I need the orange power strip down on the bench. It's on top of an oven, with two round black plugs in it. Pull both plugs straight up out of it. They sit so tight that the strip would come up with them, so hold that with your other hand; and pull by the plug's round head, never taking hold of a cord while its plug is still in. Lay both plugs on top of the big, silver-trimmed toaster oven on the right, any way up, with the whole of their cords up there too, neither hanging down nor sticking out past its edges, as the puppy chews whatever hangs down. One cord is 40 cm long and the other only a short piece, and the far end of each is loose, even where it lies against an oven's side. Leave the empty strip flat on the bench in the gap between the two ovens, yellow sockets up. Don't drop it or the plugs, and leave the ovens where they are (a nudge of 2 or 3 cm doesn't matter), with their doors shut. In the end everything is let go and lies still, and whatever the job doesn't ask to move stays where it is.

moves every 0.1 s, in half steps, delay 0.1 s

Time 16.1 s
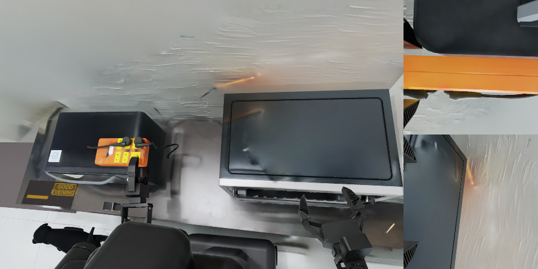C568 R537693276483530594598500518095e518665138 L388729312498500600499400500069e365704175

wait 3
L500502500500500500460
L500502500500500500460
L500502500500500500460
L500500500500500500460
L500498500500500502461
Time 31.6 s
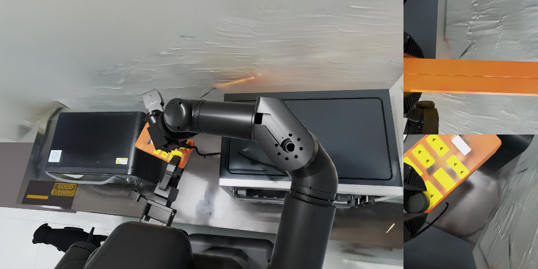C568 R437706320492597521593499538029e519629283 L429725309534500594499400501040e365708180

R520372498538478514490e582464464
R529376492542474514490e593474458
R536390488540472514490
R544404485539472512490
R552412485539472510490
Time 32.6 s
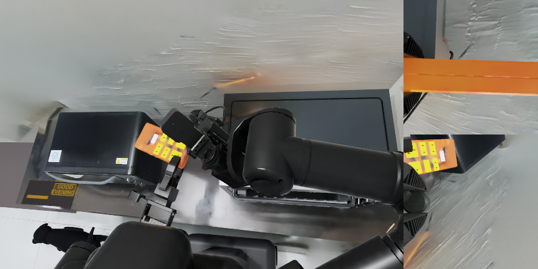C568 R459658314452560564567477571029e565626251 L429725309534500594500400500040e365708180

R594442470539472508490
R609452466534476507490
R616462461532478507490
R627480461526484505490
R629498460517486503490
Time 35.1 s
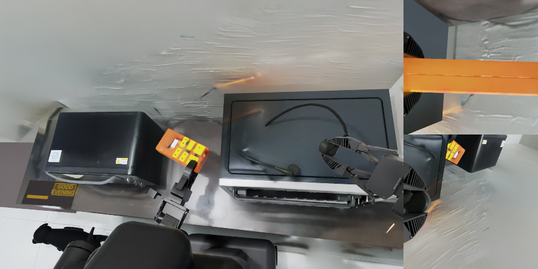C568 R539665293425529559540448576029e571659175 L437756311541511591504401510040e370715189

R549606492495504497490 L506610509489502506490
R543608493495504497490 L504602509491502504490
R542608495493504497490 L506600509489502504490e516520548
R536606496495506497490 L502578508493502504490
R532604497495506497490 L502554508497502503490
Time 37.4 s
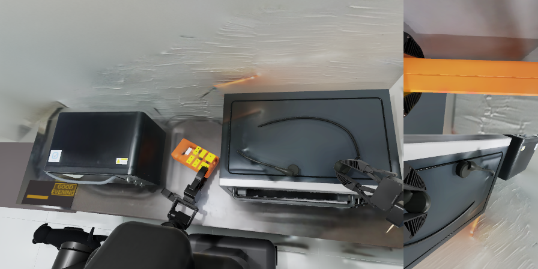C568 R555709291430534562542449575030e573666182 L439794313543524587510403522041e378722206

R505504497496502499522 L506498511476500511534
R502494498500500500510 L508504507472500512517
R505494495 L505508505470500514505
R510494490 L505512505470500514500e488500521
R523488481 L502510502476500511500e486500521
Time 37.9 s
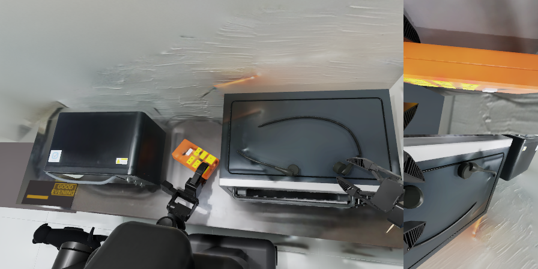C568 R556709290430535562542450576053e573666181 L440796315538549578521413544077e375722206

R531484475 L501506496484502510500
R536472466 L492506479491500504500
R536462460 L485506466
R527450455 L477508450
R517444455 L471504443
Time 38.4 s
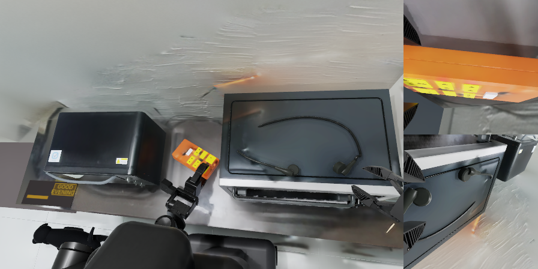C568 R563702281430535562542450576053e571665176 L439796312536558573525418552077e371720206

R508448460 L471482441500500500500
R501456467 L471466439
R497470478 L474450444502500500500
R498482488 L477440452
R499494494 L485450466502500500500
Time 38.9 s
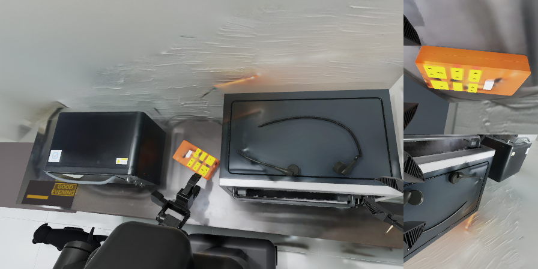C568 R565691273430535563542450575053e567661168 L433786300536556575524417550077e363715196

L491464477502500498500
L493488485
L494502491
L494508493
L495508495
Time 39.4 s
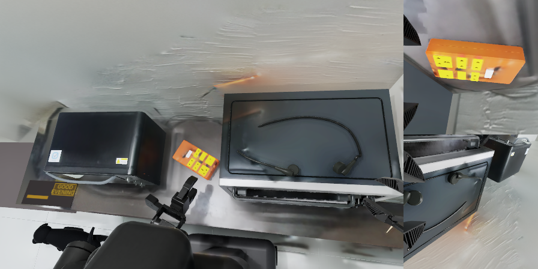C568 R565691273430535563542450575053e566661168 L431779296537554576523416549077e359711192

L495508495
L497506497
L497506497
L499504496
hold
hold
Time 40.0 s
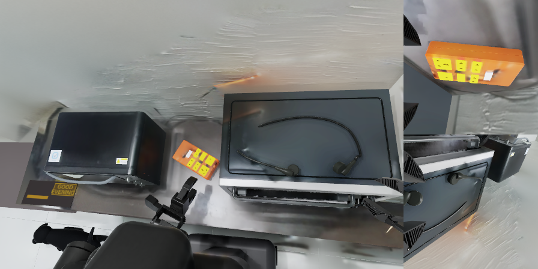C568 R565691273430535563542450575053e566661167 L431780296537554575523416549077e358711192

hold
hold
hold
hold
hold
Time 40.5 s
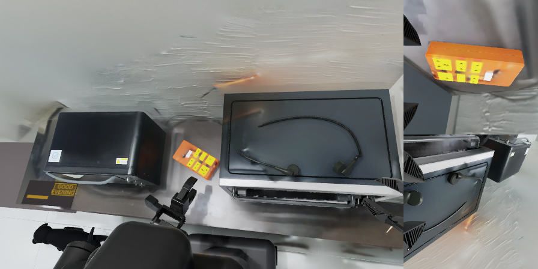C568 R565691273430535563542450575053e566661167 L431780296537555575523416549077e358711192

hold
hold
hold
hold
hold
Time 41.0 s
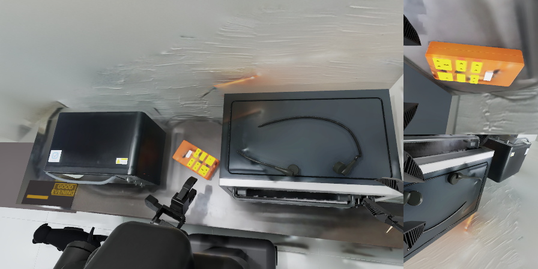C568 R565691273430535563542450575053e566661167 L431780296537555575523416549077e358711192

hold
hold
hold
hold
hold
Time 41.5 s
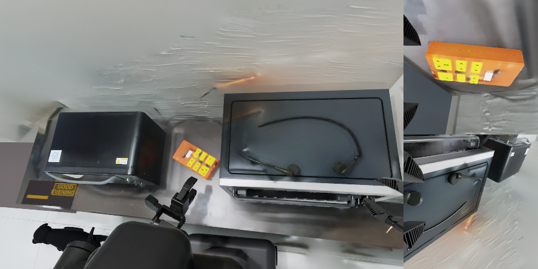C568 R565691273430535563542450575053e566661167 L431780296537555575523416549077e358711192

done
